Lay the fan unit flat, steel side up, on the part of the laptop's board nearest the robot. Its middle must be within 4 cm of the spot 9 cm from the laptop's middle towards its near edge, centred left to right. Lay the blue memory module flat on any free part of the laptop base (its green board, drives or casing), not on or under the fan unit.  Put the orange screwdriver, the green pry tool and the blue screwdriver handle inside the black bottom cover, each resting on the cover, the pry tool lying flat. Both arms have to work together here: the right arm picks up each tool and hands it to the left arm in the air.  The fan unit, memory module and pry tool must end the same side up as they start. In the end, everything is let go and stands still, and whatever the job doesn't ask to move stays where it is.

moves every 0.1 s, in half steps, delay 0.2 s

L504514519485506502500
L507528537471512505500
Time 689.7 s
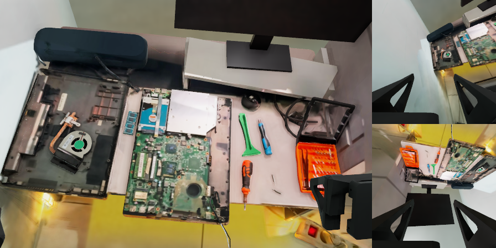C564 R562606280492583555400497491089e610603198 L435606272490563577588541478089e420558159

L511548565454518507500
L520568576444522506500
L523586586441526505500
L526600584440524504500
L524608580446520502500
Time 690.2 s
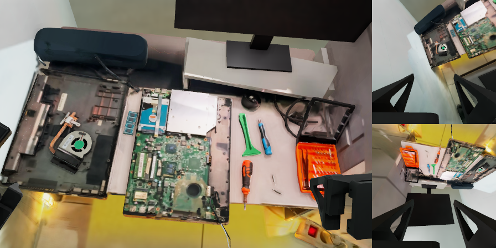C564 R562606280492583555400497491090e610603198 L436615286495583556582535455089e418539188

L528610578456518499500
L521616571468514495500
L518618570476508493500
L517620564485504490500
L520620564490504487500
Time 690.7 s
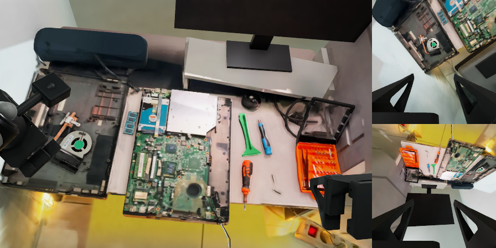C564 R562606280492583555400497491090e610603198 L440640307501597522574515434089e425542231

L517622559492502486500
L515620560495500487500
L517608543496500489500
L517598530497500490500
L512578514497500495500
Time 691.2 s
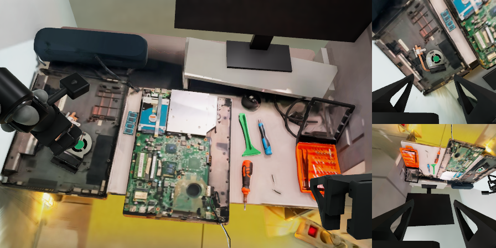C564 R562606280492583555400497491090e610603198 L442667324510598517574504433089e431563251

L508562502
L506532499
L503512501
hold
L497498504
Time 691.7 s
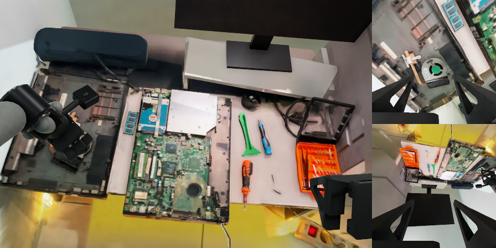C564 R562606280492583555400497491090e610603198 L444682326513598515573501432089e435575256

L499498503
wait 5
R505516504498500505500 L500516500
R507532508499500510500 L502532499
R512548514497500515495 L505542493
R512556514497500515495 L510542492
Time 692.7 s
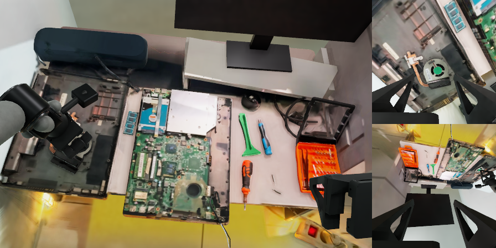C564 R562608280490583555401495491090e609604197 L443683327513598516574502433089e435576257

R515564519496500518493 L508532498
R513570523497500520500 L504526500
R513572527497500520493 L506518499
R509572529496498518495 L505514497
R508568535497498515492 L504508500500500500470
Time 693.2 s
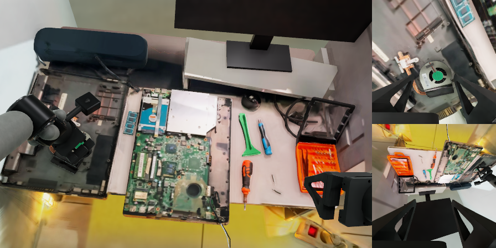C564 R565625285477583551403479491079e606614194 L444691327513598516574501433089e437581258

R511566540498500513495 L502504499500500500470
R506564544497502511493e498514522 L503502501500500500483
R502564549496502509500e507500526 L502502499500500500486
R499564551496498500493 L504480500500500500486
R495562553496498497495 L503456498500500500486
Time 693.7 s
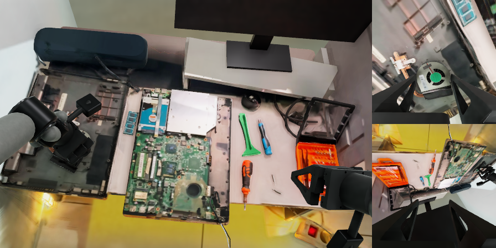C564 R566645294467581547406466492066e603622199 L444692327513598516574501433075e437582258

R491548562498498492493 L513420495500504500490
R489548566496498489500 L516398491501508502490
R485538572497498483493 L556426473501522502490
R484532578499498478500 L596462458501534502490
R481524581500498475494 L622494439498542501490
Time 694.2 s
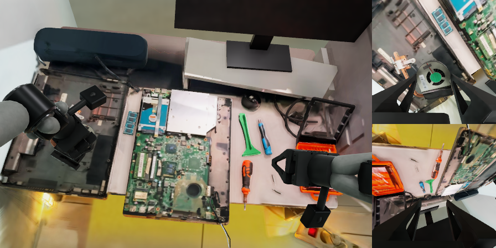C564 R563662307469586541405470492055e605619212 L450678325515598515569500427075e435572256

R483520585502498474500 L625500441501544502490
R477516586503498477494 L623496450503542501490
R469520579500498479500 L626496450503542501490
R473526566500498484500 L619500450501542502490
R476528555501498486500 L612500451501540502490
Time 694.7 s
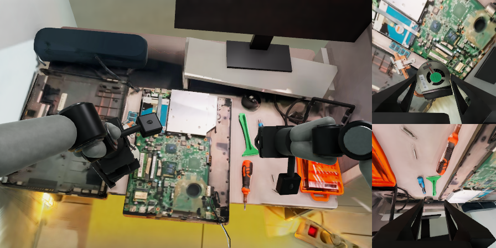C564 R558673324487592537401491490044e600616233 L479676311519598508540500408075e438566256

R484536532500498491500 L597502457501534502490
R485540515 L588504460500530500490
R492534507 L560524469501522502490
R497530504 L541542475499516503490
R498516501 L518552483499508503490
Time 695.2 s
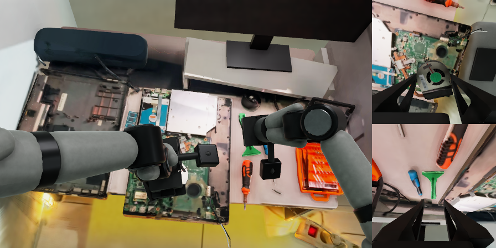C564 R554682333496593537401500488043e590619243 L505676301522597503511501401075e448567261

R497506499 L505548493
L501536497
L500526496
L501512497
L499506498
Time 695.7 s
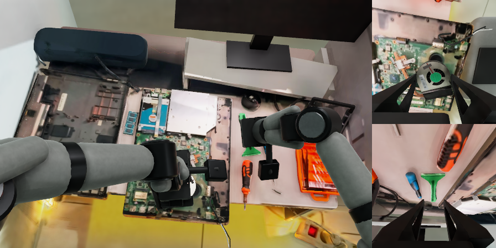C564 R554684334496593537401500488043e589620243 L509686298521598502505500400075e453574263

hold
hold
R501516493 L498502501500502500514
R504530486 L500502500500502500514
R505540484 L497502499500500500512
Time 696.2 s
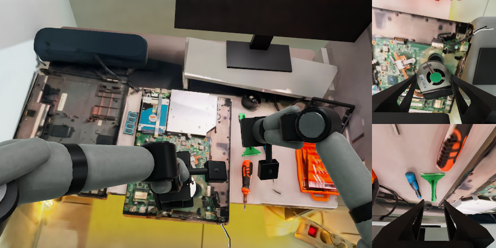C564 R554684334496593537401500489043e589620243 L509687298521598502505501400075e453575263

R503536489
R505528497 L500484496
R502524499 L499468498
R499518498 L495438507500504500500
R501514497 L486418517502506499500
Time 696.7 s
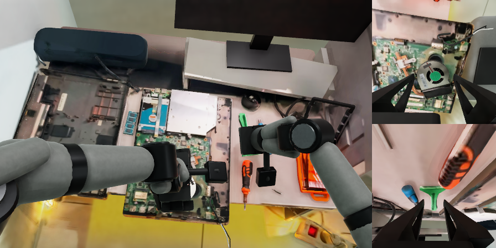C564 R554692332496593537401500489043e588622242 L510686298522598502504501400087e452574262

R500510500 L475410546510524492489
R502510499 L465416568514544483489
R500506500500500500463 L448432584516554484484
R499506498499500498463 L438446585517554486491
R500506496497500499478 L446452580516554484485
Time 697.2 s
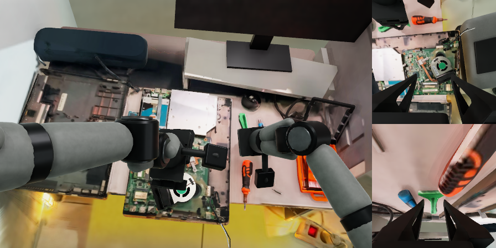C564 R554694332495593538401500488036e587623242 L507667306531595501479508403074e448562259

R500506496498500501490 L455454575513554482490
R498484497498500501490 L460464564510546485488
R499464494497500499490 L464476550509538488494
R498428497 L482484533506532490493
R504404503503498498490 L493488524504526491500
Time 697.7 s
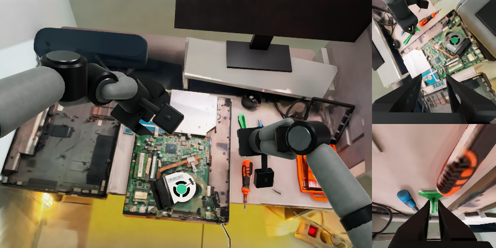C564 R553693331495593536401499488017e588623242 L494655326543590496440525424051e444565259

R466404496513482495490 L497496511503514496500
R428420485519466489490
R394446474524454489490 L504504495
R389462473527452487490 L501502497
R386466472528452489490 L501504497
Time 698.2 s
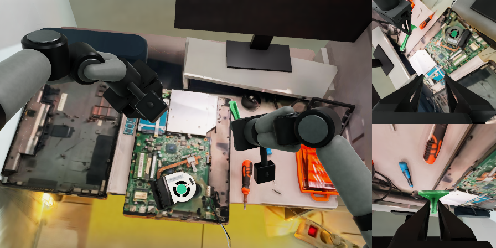C564 R543673329492589544404504473017e591620241 L493652331547588493432531434046e447570262

R387466474528452489490
R402462484527460492490e500458530
R415462490524466494490e500450537
R446466498518474492490
R461472504515480494490
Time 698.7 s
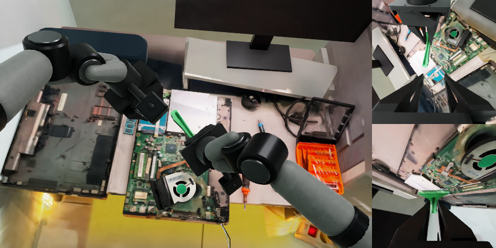C564 R513668320478580556423521440017e589618243 L493652331547588493431531434046e447570262

R479482503510490497490
R489492501e501480511
R503496505e505480509
R507496505
R508496507
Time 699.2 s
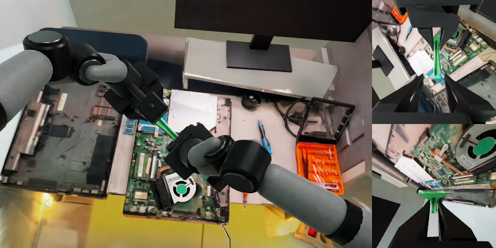C564 R505664319473576559432528433017e588613247 L493653330547588492431531435046e447570262

R506496506
R504498503
R504498503
hold
hold
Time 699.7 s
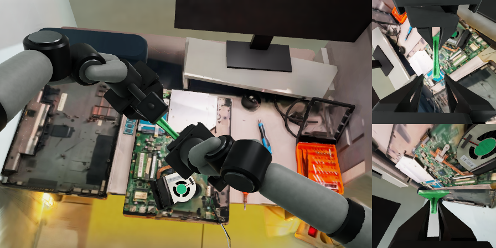C564 R506663320474576560432529433017e589611248 L493653330547588492431531435046e447571262

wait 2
L506518494
L512536489
L518544488
L518538495
L514524501
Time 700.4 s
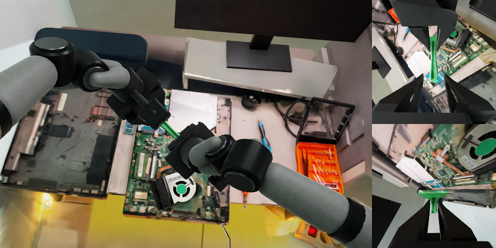C564 R506663320474576560432529433017e589611248 L494657329546588492430530435046e448572262

L508516502
L501506506500498500461
L497500506501498502461
L496500505500498500476
L497496506500498500488
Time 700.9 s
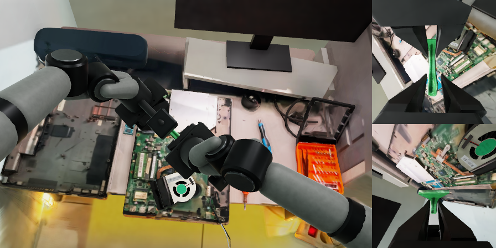C564 R506663320474576560432529433017e589611248 L497662328546588491430530435026e450575263

L496496505500498500488
L497498504500500500488
L497498502
L496498505
L497500502
hold
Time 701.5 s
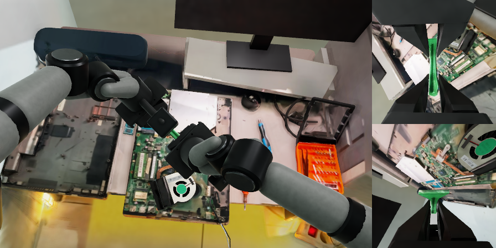C564 R506663320474576560432529433017e589611248 L498662328546588491430530435020e450576263

hold
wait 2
R499502498498500501527
R499502498498500501527
R500500500500500500521
L505498497
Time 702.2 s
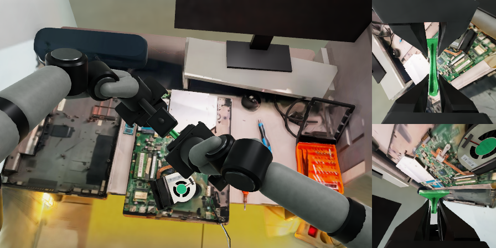C564 R506663320474576560431529433030e589611248 L497662328546588491430530435020e450576263

L505498497
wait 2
R506478483
R514458467
R543466453493518504500e547460474 L490502503499490498490
R573490450485536506500e558456461 L478506505496480497490
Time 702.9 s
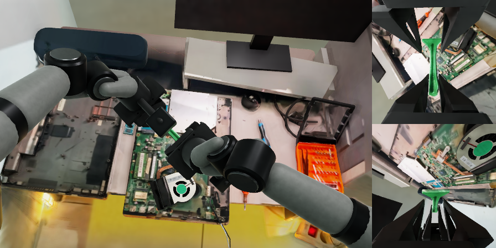C564 R507660318474576560431529433042e591610247 L497662328546588491430530435020e449575263

R596524458479550507500 L453512515495460496490
R595544470476558511500 L438516521494448494490
R595562465473562513500 L420520522491436491490
R597558469475562512500 L411522525490428490490
R593554469475560512500 L404526521488426491490
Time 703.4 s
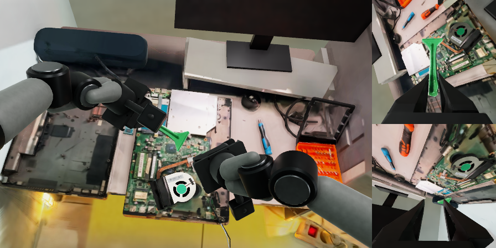C564 R526662309489583555409514461042e602602237 L489665330551586502453530417020e442575260

R590552468475558512500 L405530519487426489490
R573560475480546509500 L410528518487426489490
R563568481484536504500 L411530517487426489490
R529564486490520503500 L412528519487426489490
R507554492497506502500 L413526521487426489490
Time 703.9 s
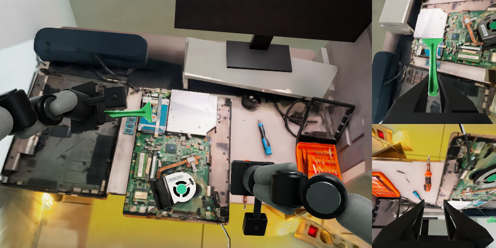C564 R547675303503592540400501507042e608597230 L466670336550582527517521404020e431575254

R495530498 L414526518487428489490
R493510499 L416528517489430488490
R496502500e499490507 L421530514490436490490
Re499488507 L421532510489440492490
R500498504 L438544507490450494490
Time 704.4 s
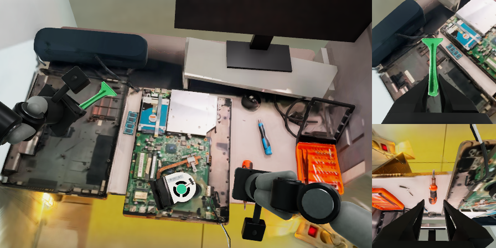C564 R549684301505593536401500513042e608601228 L446676342536581547573508432020e427580252

R502496508 L452558508491460496490
L484566500493478495490
L506564494495492496490
L510548497
L509532500
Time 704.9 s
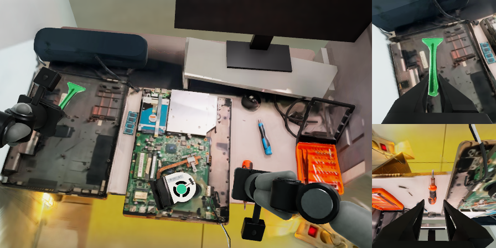C564 R549684302505593536401500513042e607600229 L432687344521583552592501461020e430588254

L508514502
Re500490504 L508506502
Re500490504 L505502502
R499496503 L504502500
R499496503 L504502500
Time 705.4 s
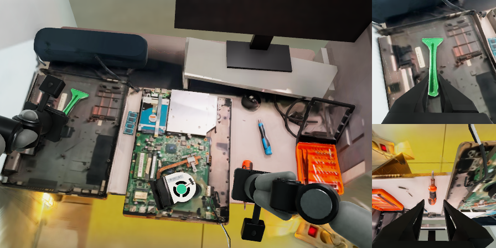C564 R549685301504593536401500513042e607599229 L433692344521583552592501461020e433593255

L503502501
hold
hold
hold
hold
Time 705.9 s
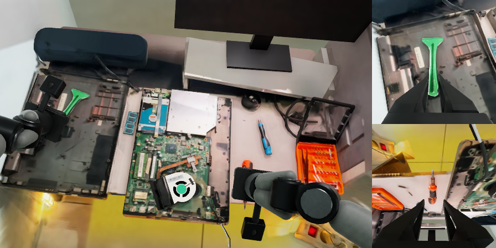C564 R549684302505593537401500513042e607599230 L433692344521583551592501461020e433593255

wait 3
R503520494500502500500 L500500500500500500515
R505536488500506500500 L500500500500500500515
R504546486 L500500500500500500512
R499544489
R497528499 L500480500
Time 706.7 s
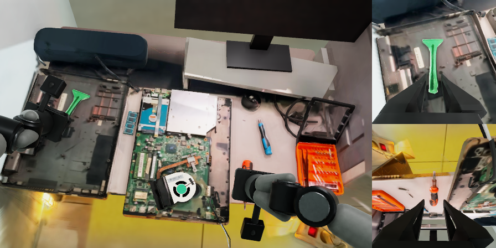C564 R550687301506593537401500515042e607600229 L433692344522583551592501461032e433592255

R497520499 L500460500
R496514497 L507424501504510503500
R498512497 L508400498504518507500
R499508498498498501465 L534412490508540510500
R501506497498498501465 L555432488510560510500
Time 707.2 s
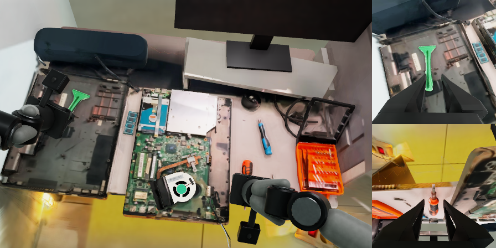C564 R550693301506593537401500516042e606604229 L438684344525582551589501454033e429587253

R501504497500500500479 L571454479511570512507
R501502497500500500489 L572460478511570512507
R499480498500500500489 L573458482513570511507
R501458497500500500489 L574460484511570512500
R497420502502496499490 L583462481511570512505
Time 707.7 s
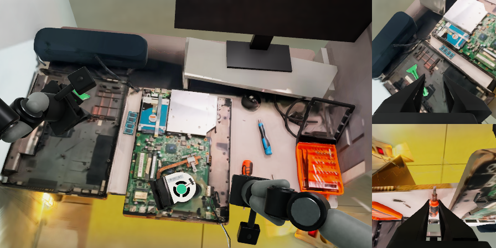C564 R550693300505593537401500515019e606604229 L453670339543581539551514415040e427575251

R497394511503496498490 L586462482513572511500
R458402528512472493490 L580462483513572511506
R426424544522448486490 L574464481511570512500
R396448551524438486490 L577464482511568512505
R385458553525436488490 L579462486513568511500
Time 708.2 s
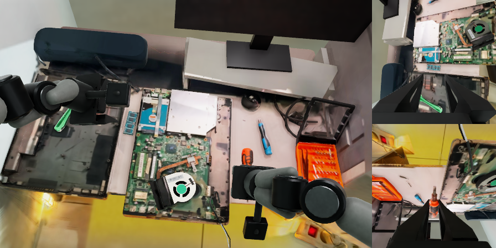C564 R545675303503591541400503501019e607595231 L473661334553583516488526404047e432571254

R388466553526438490490 L572464490512560509500
R390468550524438489490 L563470490509552509500
R401470544522444490490 L545478491507540508500
R413470542521452493490 L536482494506532506500
R434478530515464494490 L517490497504516503500
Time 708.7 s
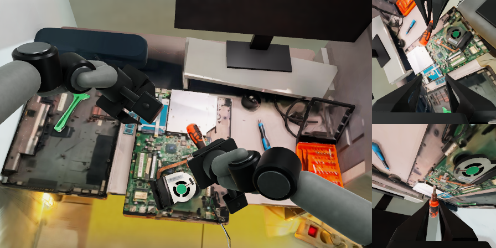C564 R519666315486581557416520450019e597606243 L490654330549587495439530427051e442570260

R452482525510474494490 L507496501
R474486515507486496490
R492492507e497482511
Re501484506 L497498502
R502498503 L497498502
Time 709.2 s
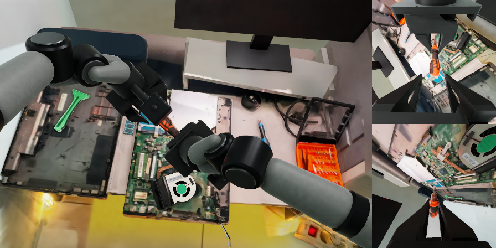C564 R506662320474576560431529434019e589607250 L494652329547588492431531434051e445570261

R504498503 L497498502
L497498502
hold
hold
hold
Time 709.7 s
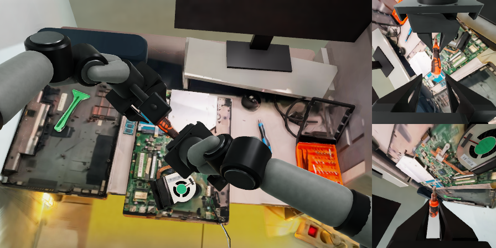C564 R506663320474576560432530433019e589605251 L494652329547588492431531434051e445570261

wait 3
L509520495
L515538489499496498500
L521546488
L525546488
L520532495
L513522499
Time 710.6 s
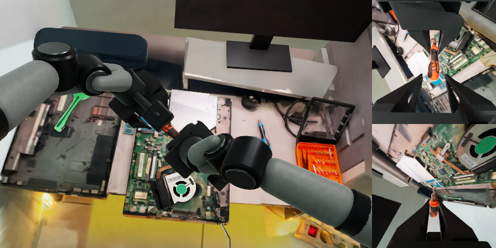C564 R506663320474576560432529433019e589605251 L496657328547588493432531433051e446572262

L505512502500500500461
L504506503500500500461
L503506501500500500475
L502504499500500500488
L502504499500500500488
